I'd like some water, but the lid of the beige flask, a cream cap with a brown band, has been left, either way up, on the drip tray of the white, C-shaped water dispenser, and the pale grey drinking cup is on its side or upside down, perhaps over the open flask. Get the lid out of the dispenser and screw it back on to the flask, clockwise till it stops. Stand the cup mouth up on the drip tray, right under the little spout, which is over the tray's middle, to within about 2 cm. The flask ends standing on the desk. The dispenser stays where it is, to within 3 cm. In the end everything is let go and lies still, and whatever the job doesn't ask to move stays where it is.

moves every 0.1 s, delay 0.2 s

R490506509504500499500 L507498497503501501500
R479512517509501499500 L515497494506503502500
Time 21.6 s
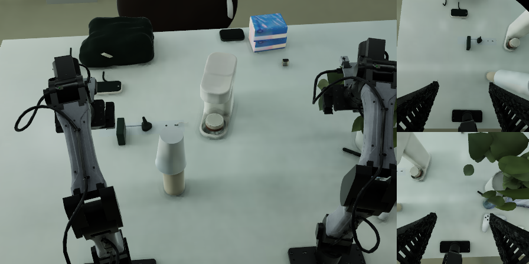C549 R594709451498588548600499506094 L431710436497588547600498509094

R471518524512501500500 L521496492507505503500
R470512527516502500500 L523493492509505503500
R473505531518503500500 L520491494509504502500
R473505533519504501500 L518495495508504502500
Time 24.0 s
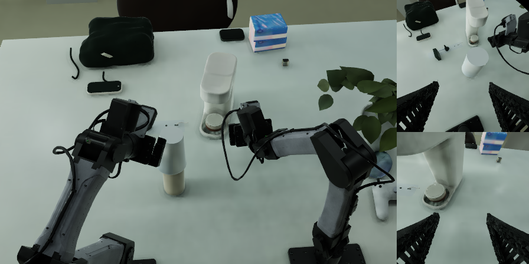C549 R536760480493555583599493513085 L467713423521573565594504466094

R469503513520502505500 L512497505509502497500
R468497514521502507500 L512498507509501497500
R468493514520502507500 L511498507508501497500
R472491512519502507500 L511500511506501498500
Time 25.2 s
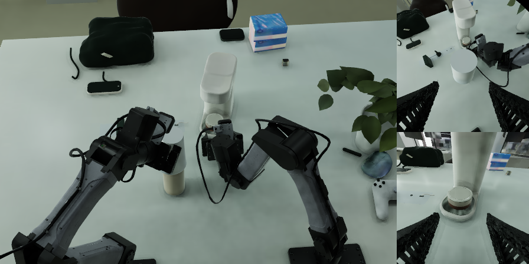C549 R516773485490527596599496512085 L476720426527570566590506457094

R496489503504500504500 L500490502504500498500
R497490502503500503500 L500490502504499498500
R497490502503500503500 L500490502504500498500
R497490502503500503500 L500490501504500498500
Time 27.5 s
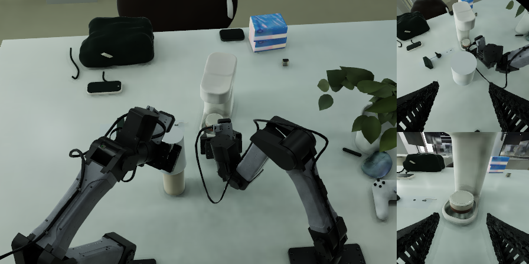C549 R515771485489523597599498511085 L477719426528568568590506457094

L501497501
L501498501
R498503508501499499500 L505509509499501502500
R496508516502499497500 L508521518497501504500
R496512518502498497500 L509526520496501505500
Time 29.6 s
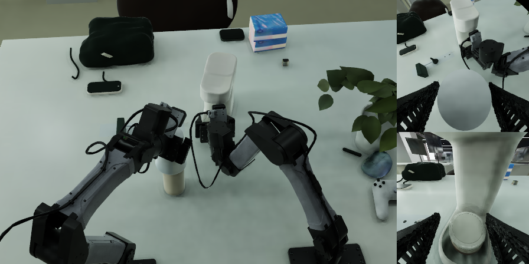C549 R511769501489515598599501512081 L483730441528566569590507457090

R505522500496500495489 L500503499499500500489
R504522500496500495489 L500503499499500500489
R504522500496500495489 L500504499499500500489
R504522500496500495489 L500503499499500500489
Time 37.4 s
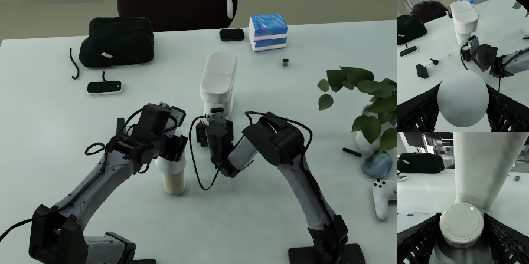C549 R511775501489520597599497512073 L483729441529565570590507457068

R502494500501501500489 L499502499
R503494501501501500489 L499502499
R503495500501501500494 L500502499
R502494500501501500494 L500502499
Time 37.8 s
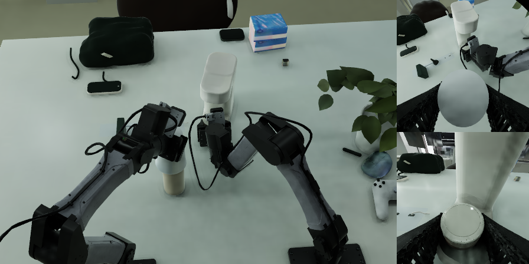C549 R510775501489520597599497512064 L483729441529565570590507457068

R502494500501501500494 L500502499
R503494501501501500504 L500502499
R503494501 L500502499
R503494501 L499502499
R502494500 L499502499
R502495500 L500502499
R502495500 L500502499
R502495500
R502495500 L500502499
R502495500 L500502499
R502495500
R502495500
R502495500
R501495500
R501496500
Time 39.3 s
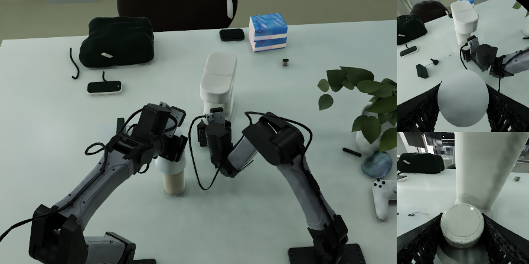C549 R510775501490520597599496511064 L483729441529565570590507457068

R500496500
R500496500
R499496499
R500494495500499501500 L500500499497499499500
R501493491 L500499497494499498500
R501489489500499502500 L501496498493499498500
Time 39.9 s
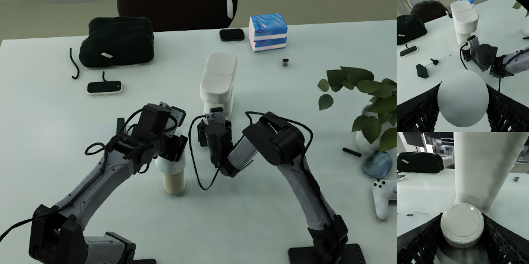C549 R511775501490521597599495511064 L483729441529565570590507457068

R499484490502499505500 L502492499493500498500
R496481487504499507500 L501486500495500497500
R494480483505498508500 L501481499497500496500
R493481479505498508500 L501472499499500495500
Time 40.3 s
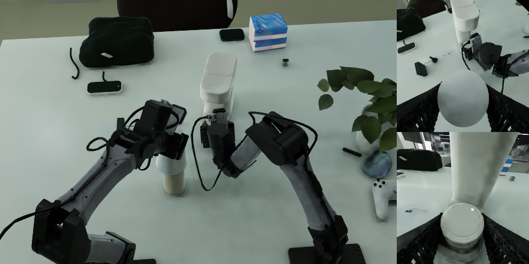C549 R513774499492523597599493510064 L483729442527569566590505457068

R494480478506499509500 L503464501501500494500
R494476478507499510500 L504455504503500493500
R495474478507500511500 L505445508507500492500
R495475477505498509500 L507436512511500491500
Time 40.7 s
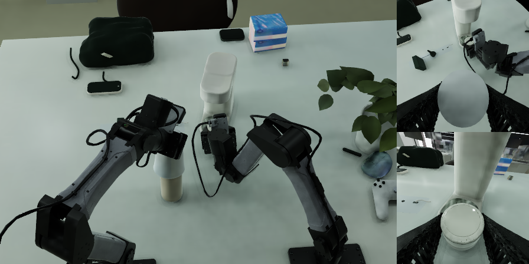C549 R514774492491524597599491511064 L482729439526577558591502458068

R494478476503497507500 L507433514513500491500
R490469474502491504500 L505436513511501493500
R486460472501486502500 L504438511511502495500
R484453473500483501500 L500433514511500492500
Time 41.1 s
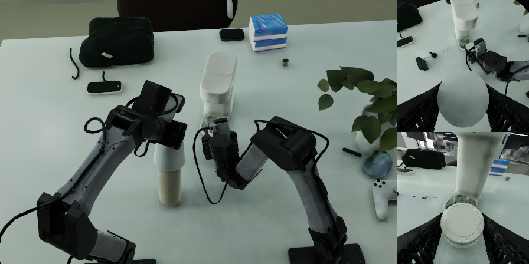C549 R514769483489524597599491514064 L482717439528577558591499458068

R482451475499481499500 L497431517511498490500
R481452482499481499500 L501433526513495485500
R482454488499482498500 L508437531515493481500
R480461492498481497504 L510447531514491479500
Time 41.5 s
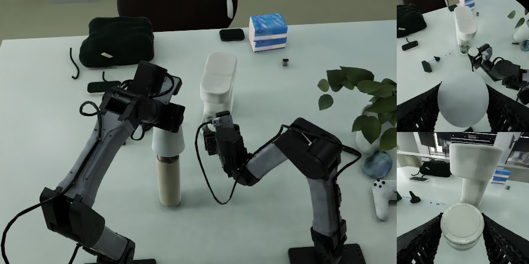C549 R513753477479521595597491523062 L481705442529575559592496460068

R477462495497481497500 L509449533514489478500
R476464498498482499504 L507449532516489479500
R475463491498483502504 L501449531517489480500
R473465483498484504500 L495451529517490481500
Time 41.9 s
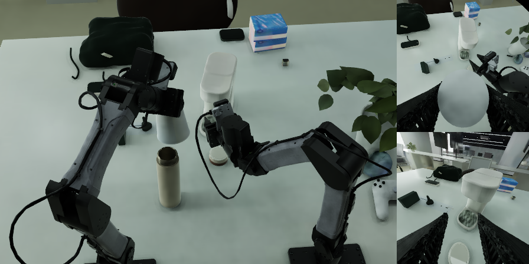C549 R509738474465523591592488538053 L482700448531572562595484472068

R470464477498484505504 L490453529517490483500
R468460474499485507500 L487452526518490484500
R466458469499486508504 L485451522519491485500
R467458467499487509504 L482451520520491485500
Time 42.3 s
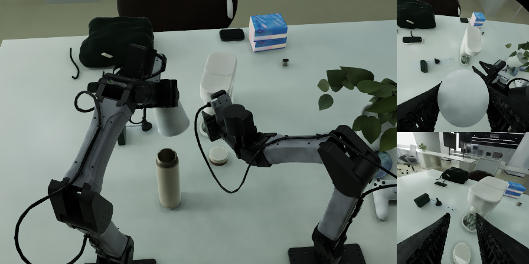C549 R506730469456525586587489548044 L477698452530569566595474484068

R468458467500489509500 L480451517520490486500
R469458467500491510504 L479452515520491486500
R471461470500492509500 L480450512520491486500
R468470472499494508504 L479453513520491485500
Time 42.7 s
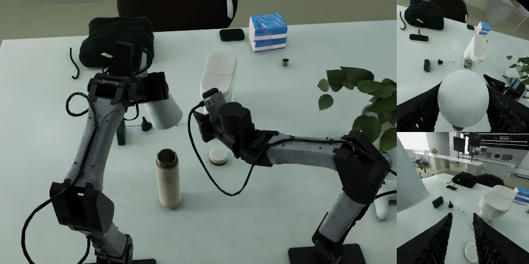C549 R499722460448524582583491556038 L471697456527567569594467495068

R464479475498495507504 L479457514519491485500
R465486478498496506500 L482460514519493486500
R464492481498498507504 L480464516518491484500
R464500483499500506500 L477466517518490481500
